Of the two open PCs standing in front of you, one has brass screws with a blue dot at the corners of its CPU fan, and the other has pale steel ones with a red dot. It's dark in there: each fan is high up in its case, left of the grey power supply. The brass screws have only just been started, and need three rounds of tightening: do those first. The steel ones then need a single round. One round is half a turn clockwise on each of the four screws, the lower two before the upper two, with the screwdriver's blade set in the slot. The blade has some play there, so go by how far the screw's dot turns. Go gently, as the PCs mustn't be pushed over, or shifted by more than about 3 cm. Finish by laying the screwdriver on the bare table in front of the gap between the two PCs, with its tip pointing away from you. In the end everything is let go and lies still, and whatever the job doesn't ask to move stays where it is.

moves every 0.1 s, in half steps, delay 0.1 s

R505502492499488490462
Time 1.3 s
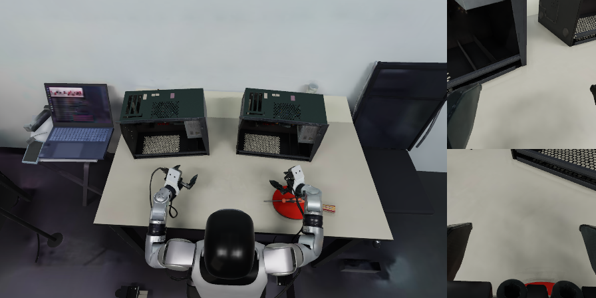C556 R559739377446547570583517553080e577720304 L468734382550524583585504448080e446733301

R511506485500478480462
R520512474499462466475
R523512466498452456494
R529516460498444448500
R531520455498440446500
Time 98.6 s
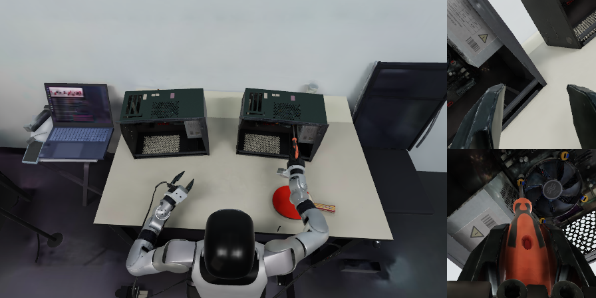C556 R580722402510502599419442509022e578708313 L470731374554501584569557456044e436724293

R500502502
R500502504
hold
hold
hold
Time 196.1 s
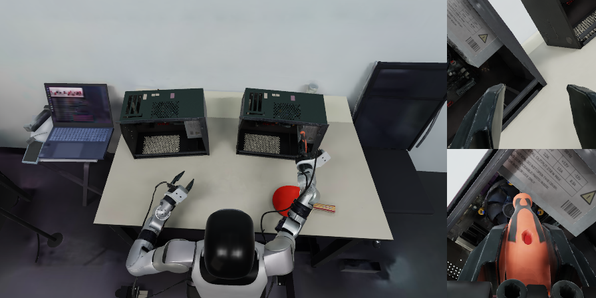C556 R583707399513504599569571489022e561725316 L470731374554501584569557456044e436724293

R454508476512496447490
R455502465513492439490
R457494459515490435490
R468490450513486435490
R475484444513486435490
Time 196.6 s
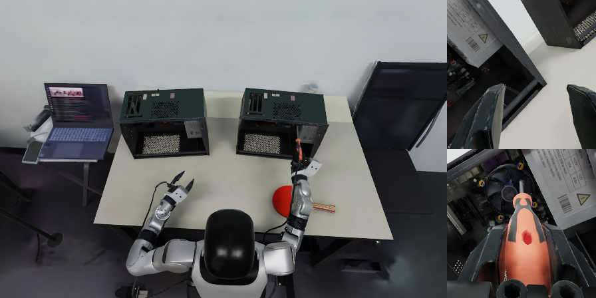C556 R577711390510494599593537493022e563731305 L470731374554501584569557456044e436724293

R480482447511486443490
R480486451510486451490
R483488463509488463490
R488490471506492471490
R489494483505494484490
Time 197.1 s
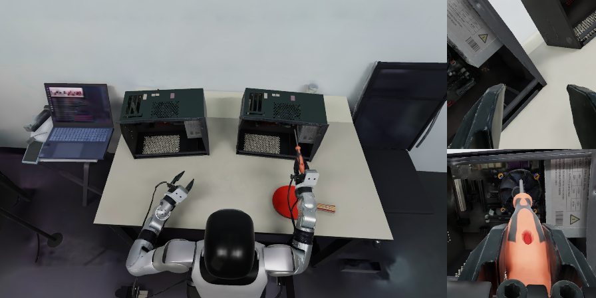C556 R576709381500486599600504501022e567732295 L470731374554501584569557456044e436724293

R491498491501496492490
R492500497
R492502497
R492504497
R494504496
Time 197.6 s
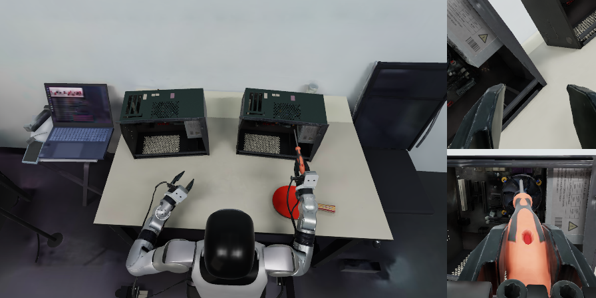C556 R576708380499484599600500501022e568732293 L470731374554501584569557456044e436724293

R496504498
R498504500
hold
hold
hold
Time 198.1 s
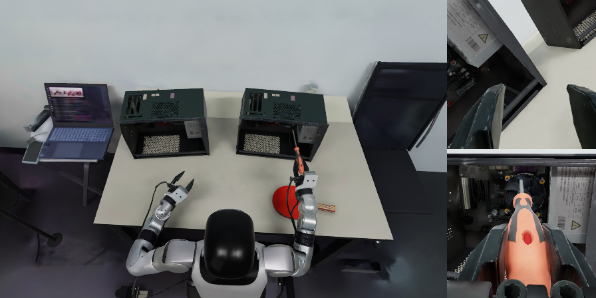C556 R575709380497485599600500503022e569731293 L470731374554501584569557456044e436724293

R499490486490500501490 L500500500500500500495
R498480474480500502490 L500500500500500500495
R473480464474488500490
R449488462472478500490
R424514474480466502490 L512496501507504507500
R409532485490458501490 L522494500513508517500
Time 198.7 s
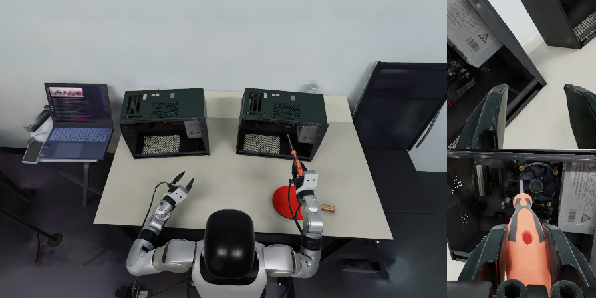C556 R568706373487501599599500513022e572729291 L470731374554500584569558456040e436724294

R401546494498454500490 L542490501526514530500
R400544498502452500490 L552490500533518537500
R404546500500454500490 L562490499540522543500
R402548500500454500490 L564492497540522545500
R400546498500454500490 L568492497542522547500
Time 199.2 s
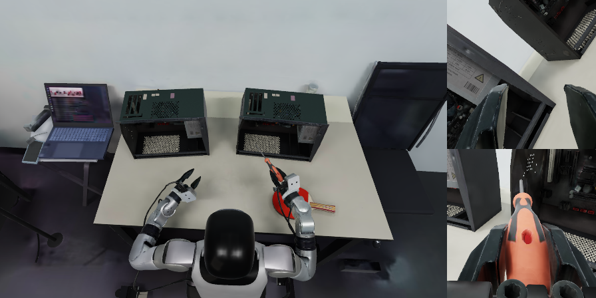C556 R546716372452503588588501548022e570730290 L481728375565496576544583466040e437724299

R400546498500454500490 L568490497542522547500
R411542497500458498490 L568492499542522547500
R422538498500464498490 L566492499540522547500
R442528499500472500490 L573494508538520543500
R454522500500478502490 L578496516533518539500
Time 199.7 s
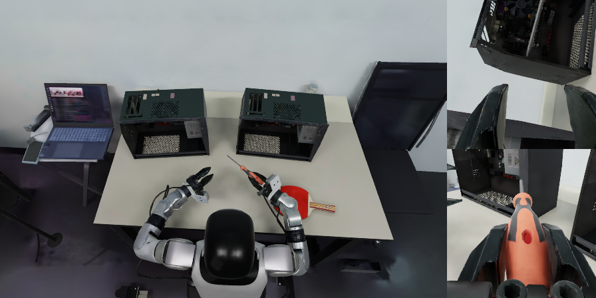C556 R527724371428503570570501572022e567732295 L496724375578498562508599492040e441724309

R474512500500488500490 L577502530520510524500
R488504501 L569510541507504513500
R496498500 L553512540
R498496502 L541510535
R498496502 L522508520
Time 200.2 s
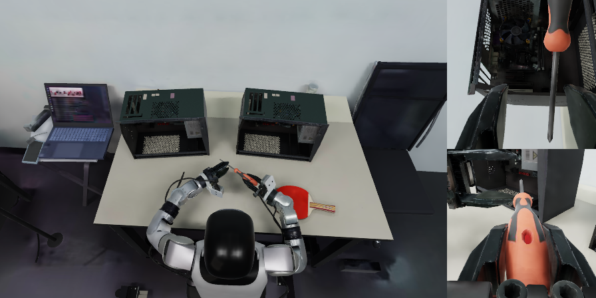C556 R525726370425503566566501575022e566732296 L510724382582501557498600501040e448725319

R498496502 L509504511
L502500504
L504496502
L504494502
L504494502
L504494502
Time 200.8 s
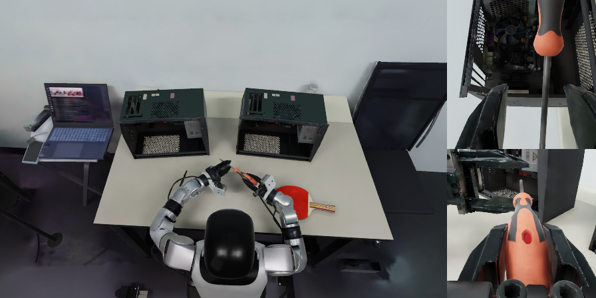C556 R524726371425503566566501575022e566732297 L511725383582502558497600500040e450725320

L502498500
L502500500
hold
L502500500500500500460
L500498500500500500460
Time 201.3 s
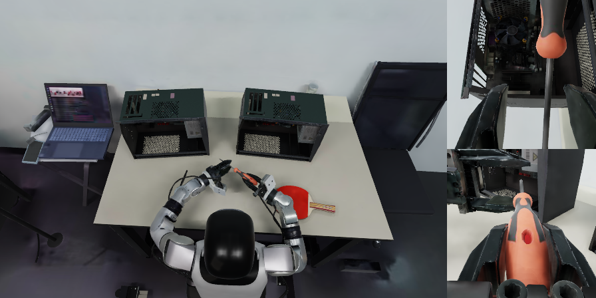C556 R524726371425503566566501575022e566732297 L512724383582502558497600501025e450725321

L500498500500500500475
R500506500 L500494500502500498495
R500506500 L500494500
R500506500 L500494500
R500506500 L500494498
R500506500 L500494498
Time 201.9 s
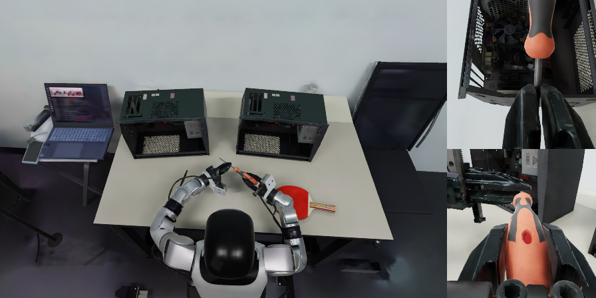C556 R524725371424502566566500576022e566732297 L511725384581504558496600500004e450725321

R500504500 L502494500
L500494500
L500494500
L502494500
L500496500
L502496500
L502496500
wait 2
R502502500500500500533
R500502500500500500533
R502498500502500502526 L500504500
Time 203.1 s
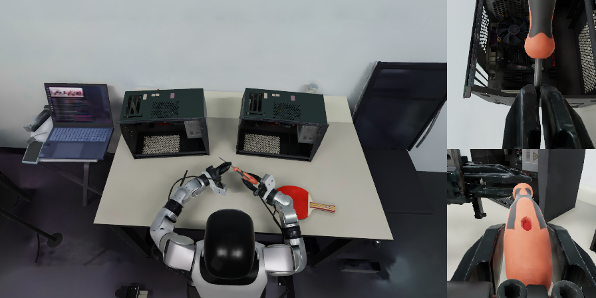C556 R524727371425504566566502575046e565732297 L512722383582499558499600504004e450725321

R500490500506500502507 L496520500494500506497
R500490500 L496518500494500504497
R500494500 L496514502
R500496500 L496510500
R506496496 L498508500
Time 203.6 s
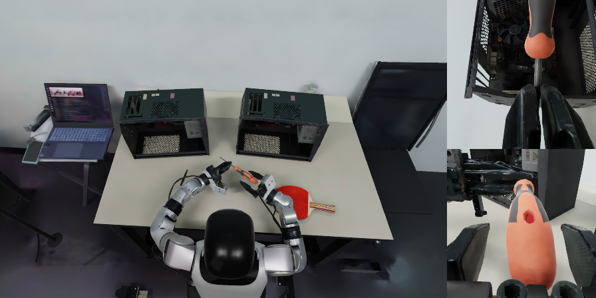C556 R524726371425503566566501575053e566732296 L512724384581502558497600501004e450725321

R509498491
R517496487 L500502500487500491497
R521494482 L500500500476500482497
R523494482 L500498500457500469497
R521494482 L498494502447500460497
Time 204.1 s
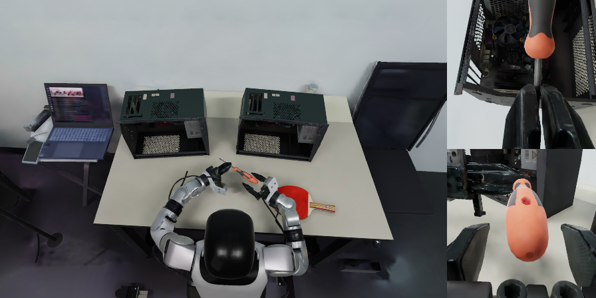C556 R528727368425503566566501575053e567732294 L512725383582503558505599488004e451726320

R515492487 L498494502438498453497
R511494489 L498494504434498449497
R502488500498498504500 L498494502432498447497
R493486511494500506500 L500490500434500447497
R482480522487500511500 L500492500432500447497
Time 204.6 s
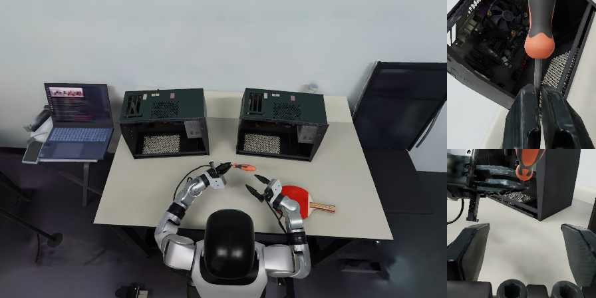C556 R529725367424502565565503576053e567732294 L511725384582502558538573443004e454729318

R476476528483500513500 L502492500432500449497
R469474533481498516500 L502494498432500449497
R467476535479498516500 L504496496432502449497
R467478535477498516500 L504496496432502449497
R469482535475500516500 L504496496432502449497
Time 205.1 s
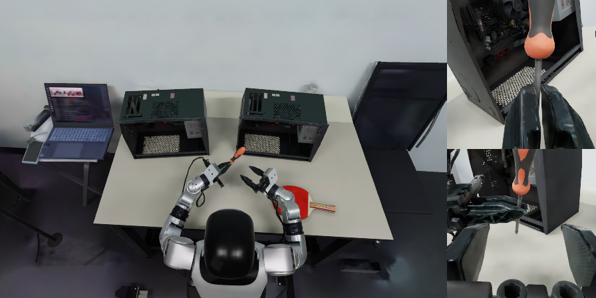C556 R523718375425501566565518574053e565731303 L511724384581501558558516420004e457732316

R467482535477500516500 L504498496438502455497
R467480537479500516500 L504498496447502460497
R463484541483500511500 L506498496459502469497
R457490544487500509500 L508494495470502476497
R457498540492500505500 L508494495485502487497
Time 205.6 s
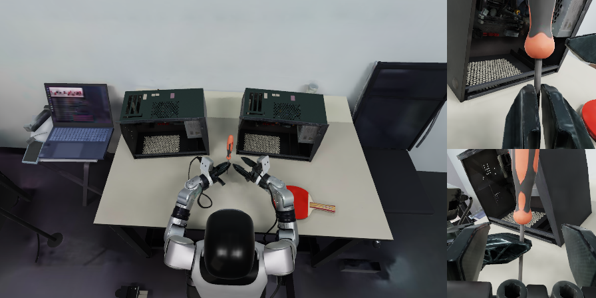C556 R515713383425501566562534571053e559728313 L510725384580501560557468424004e460733316

R459504533 L508492495496504494497
R470504526 L508492495
R476500522 L510492495
R485498513 L508494495
R491496507 L508494495
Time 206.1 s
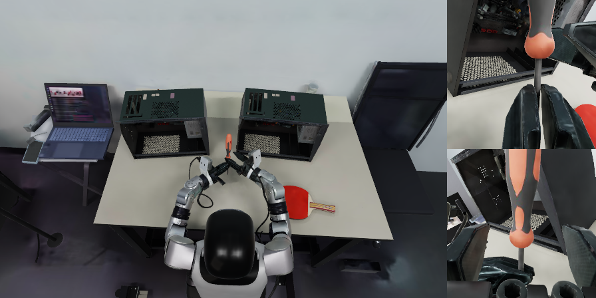C556 R509714389425502566562536570053e555727318 L510725384580501560556464425004e461733316

R492496501 L508494495
R492494501 L506496498
R494494500 L506498498
R496494500
hold
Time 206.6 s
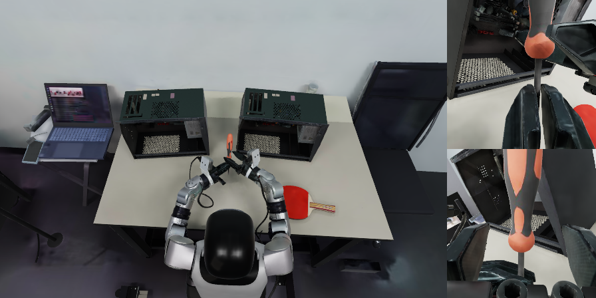C556 R508714389425502566562536570053e554726319 L511724384581500559555465424004e461733317

hold
hold
hold
R500500500498500498460
R500500500498500498460
R500502500500498500460
